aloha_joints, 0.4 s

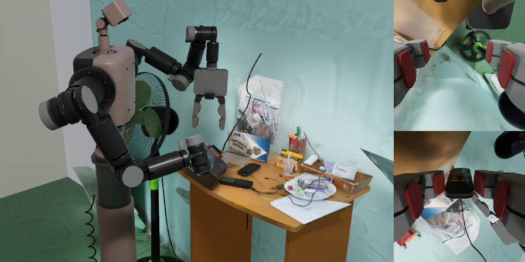R joints -67 99 -120 75 72 -62 -32, 410 101 83, 2 97 -26, -75 19 64, 46. L joints -153 -99 128 -92 -53 141 19, 370 280 136, -4 1 -100, -100 4 4, 106. Camera 530 -1713 842, -10 93 -34, 99 11 0
[-2.663, -1.727, 2.242, -1.611, -0.921, 2.458, 0.336, 1.00, -1.171, 1.721, -2.087, 1.305, 1.256, -1.077, -0.550, 0.43]

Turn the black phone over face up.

[-2.663, -1.727, 2.242, -1.611, -0.921, 2.458, 0.336, 1.00, -1.167, 1.719, -2.091, 1.298, 1.265, -1.074, -1.239, 0.43]
